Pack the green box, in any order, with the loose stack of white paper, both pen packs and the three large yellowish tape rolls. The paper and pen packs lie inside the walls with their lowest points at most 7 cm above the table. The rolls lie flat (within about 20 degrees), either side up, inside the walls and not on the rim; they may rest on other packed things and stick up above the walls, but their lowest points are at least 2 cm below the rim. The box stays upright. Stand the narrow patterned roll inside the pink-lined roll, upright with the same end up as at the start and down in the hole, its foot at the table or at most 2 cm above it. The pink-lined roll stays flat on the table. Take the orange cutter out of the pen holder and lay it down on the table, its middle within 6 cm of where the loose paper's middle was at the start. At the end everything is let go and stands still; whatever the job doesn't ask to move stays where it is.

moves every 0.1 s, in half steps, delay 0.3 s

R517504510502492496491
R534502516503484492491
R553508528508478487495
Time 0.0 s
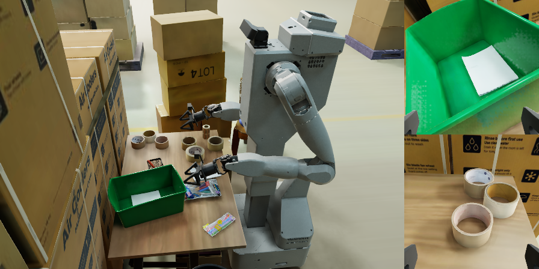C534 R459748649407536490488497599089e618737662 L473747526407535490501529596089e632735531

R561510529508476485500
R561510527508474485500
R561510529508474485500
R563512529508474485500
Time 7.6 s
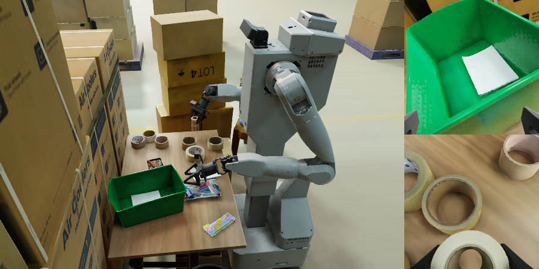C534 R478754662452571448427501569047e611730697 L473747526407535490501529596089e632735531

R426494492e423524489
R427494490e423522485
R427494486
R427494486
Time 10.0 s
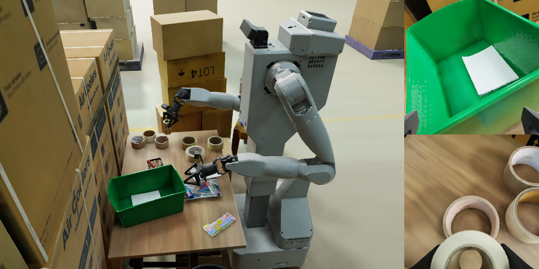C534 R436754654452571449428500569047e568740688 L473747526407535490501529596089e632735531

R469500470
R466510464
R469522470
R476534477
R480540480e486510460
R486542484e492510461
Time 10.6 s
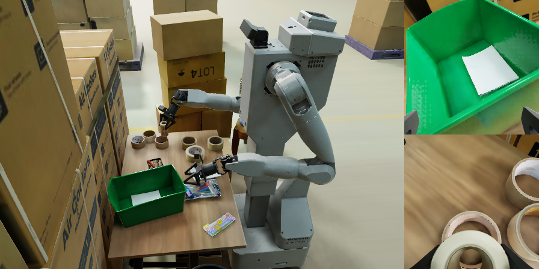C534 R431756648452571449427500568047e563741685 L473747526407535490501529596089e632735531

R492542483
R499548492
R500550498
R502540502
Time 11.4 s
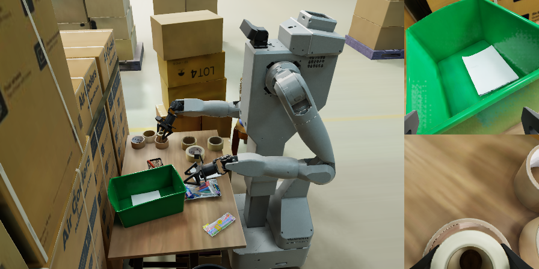C534 R427771645452571449427500569047e561743677 L473747526407535490501529596089e632735531

R504506500
R504506498
R504504500
R502504500
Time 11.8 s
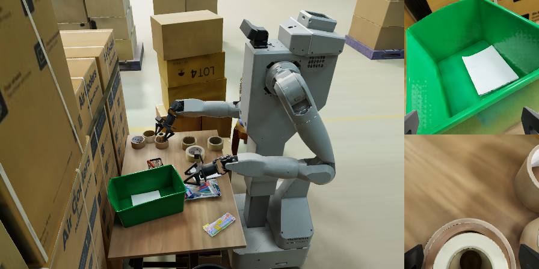C534 R427771645451571449427499568078e562743677 L473747526407535490501529596089e632735531

R511472509
R520438518
R521408525
R517398530e499492528
R512402519e491492523
R507410511
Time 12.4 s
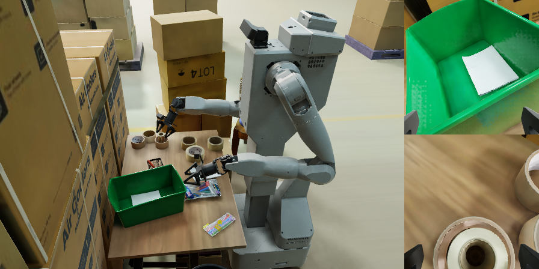C534 R430764646452571448427501569078e563743678 L473747526407535490501529596089e632735531

R506450501
R497480506
R498498504
hold
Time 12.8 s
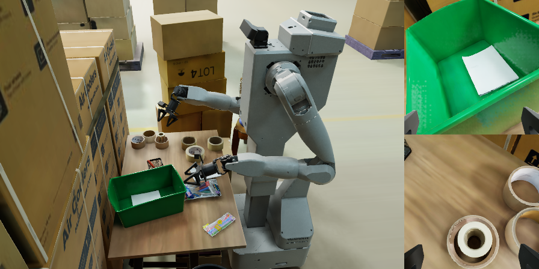C534 R433747649452571448427500568078e562741683 L473747526407535490501529596089e632735531

hold
hold
hold
R500496518500504500500 L502500516497510494460
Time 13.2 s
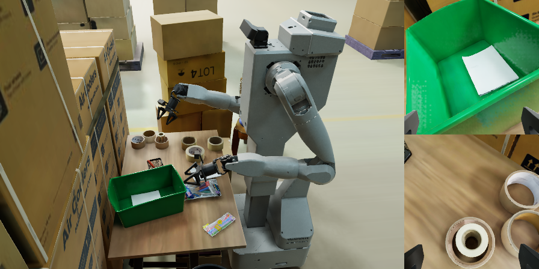C534 R432745650451571449427500568078e561741684 L473747526407535490501529596089e632735531

R502492536500506500500 L504500533495520487460
R502488555498508502500 L507500545492528481475
R505490561498508502500 L505496545488528481500
R505492561500508502500e512502497 L503500545488530481500
R505490559500506502500e509502495 L503504547490532481500
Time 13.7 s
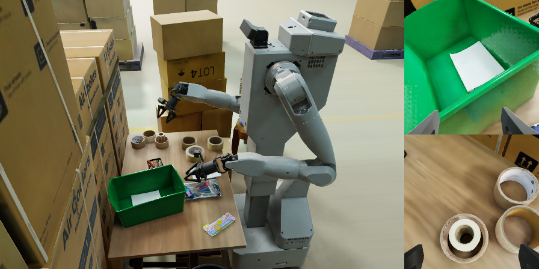C534 R432744654449570450430500571078e561741685 L474748531409542498511529595050e631734526

R503488559498508502500 L503510541488532479500
R506490555498508502500 L503514541488532481500
R506492557498508502500 L502516536488532481500
R505490561498508502500 L502522536488532481500
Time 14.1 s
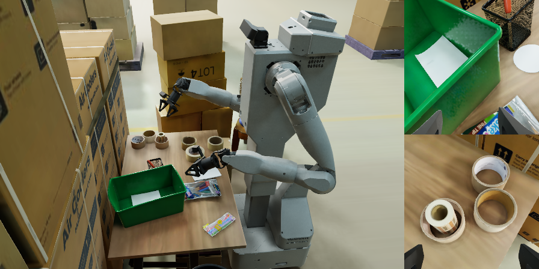C534 R432741668445569453434499576078e563741686 L476750542418556514537531588048e626732511

R503488563500508504500e502500500 L500526532488530481500
R503490563500508502500e498500498 L499528530488530481500
R503492559498508502500 L499528530488530481500
R502490555498506502500 L497526528488530481500e420490459
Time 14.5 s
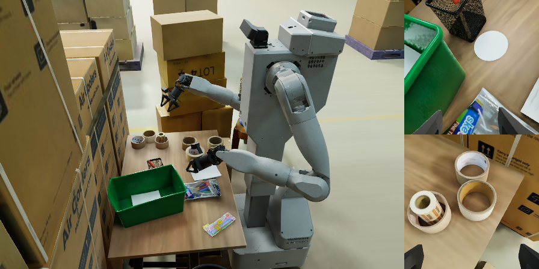C534 R433738680441567455439500579078e565740688 L478755552433569529561528574048e614730497

R502490557498508502500 L493524527488530481500e417492468
R501488561498508504500 L492526531488530481500
R502488555500506504500 L496526536488532481500
R501490544500506502500 L493524529488530483500
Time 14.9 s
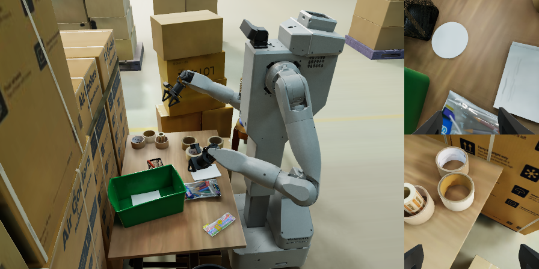C534 R434736693438566458444500583078e565740689 L480762560453580537580521556048e600727487

R501494524e489502491 L488514515491520489500
R501498506e488506483 L488512513493516489500
R496500496 L490512513493516489500e453502509
R497498494 L496516516493516491500e462506514
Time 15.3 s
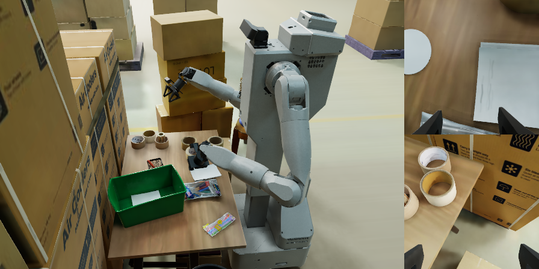C534 R434734704435565461449500586078e564739690 L482768568472588540592512538048e585726483

L492508519496512496500
L500508518499510494500
Re488506481 L497504512499508494500
Re487506476 L493504507496508496500
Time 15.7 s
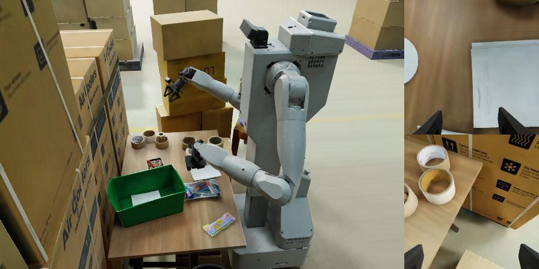C534 R434734704435565461449500586078e563740688 L482771571484591538596506527048e576725484

R496498498 L493504509496510496500
L497506512498510496500e486510521
L495504509498506498500e496514522
L495502507
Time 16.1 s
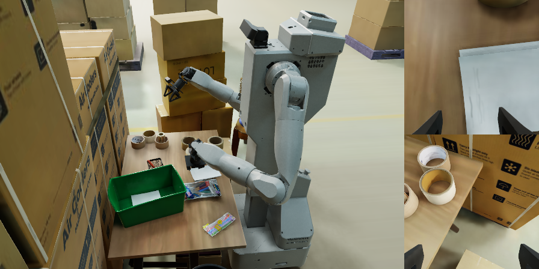C534 R434734704435565461449500586078e562740686 L482773573491592537598501521048e572725485

Re492504485 L507504507
Re491504487 L504502500
R498498498
hold
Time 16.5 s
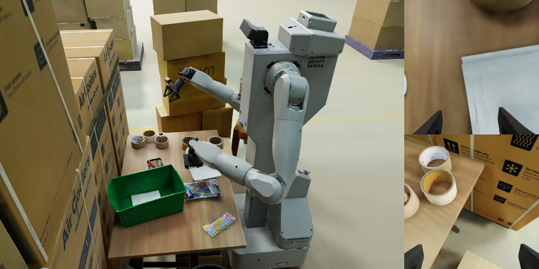C534 R434734704435565461449500586078e562740686 L481773575493593537599501517048e569727487

hold
hold
L502506500
L502512502
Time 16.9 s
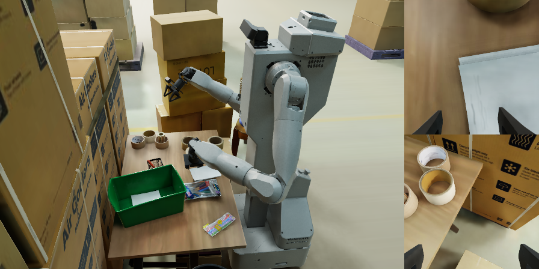C534 R434734704435565461449500586078e561741685 L481773575493593537599501517048e569727487

L502516502
L502516502500498500500e516516520
L499512506e518518522
L505514511
L509516511502500498500
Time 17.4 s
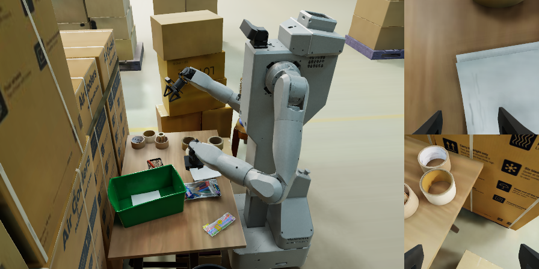C534 R434734704435565461449500586078e561741684 L481775574493593536599500517048e570727488

L504514504
L502514504
L499512506500498502500e518516522
L499512506e519518526
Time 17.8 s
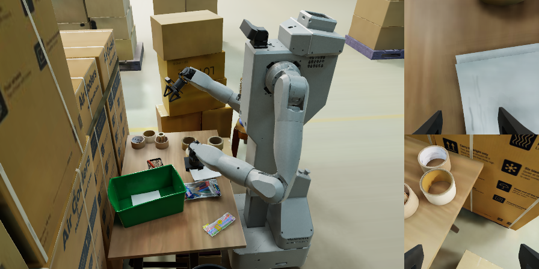C534 R434734704435565461449500586078e561741684 L482778575493593536598500518048e573730491

L507516511
L509518511
L502514502
L500512502e514512520
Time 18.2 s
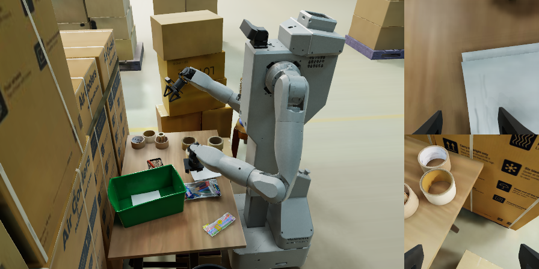C534 R434734704435565461449500586078e561741684 L481780575491593536598501520048e575732494

L500512504e517514524
L505514509
L507516511
L502514504
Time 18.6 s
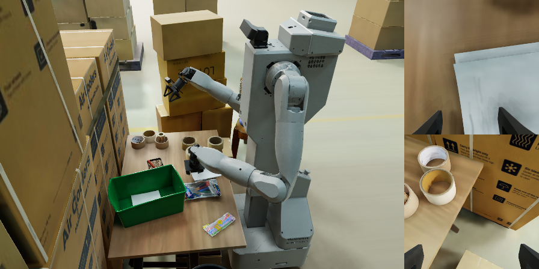C534 R434734704435565461449500586078e561741684 L481783575492593536598501520048e576733496

L500512502
L500512504e513512524
L500516504e515514528
L503518506
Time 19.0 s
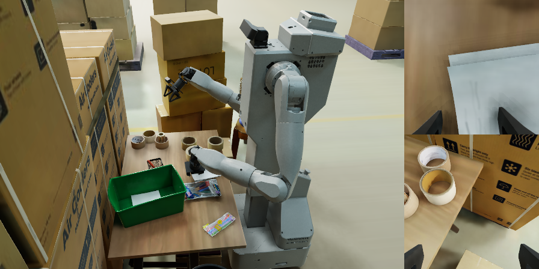C534 R434734704435565461449500586078e561741684 L482786575493593536598500519048e578735498

L500500500
L500500500
hold
hold
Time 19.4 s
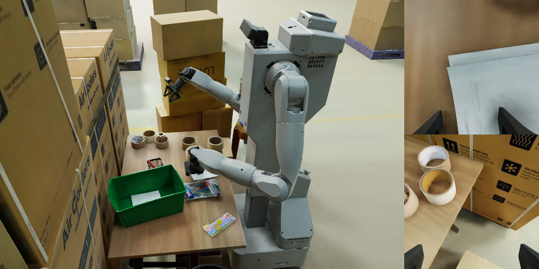C534 R434734704435565461449500586078e561741684 L481786576492592537598501519049e579736502

L500502500500500500460
L500502500500500500460
L496502500500500502466
L506504501500500498486
L504502500500500500491
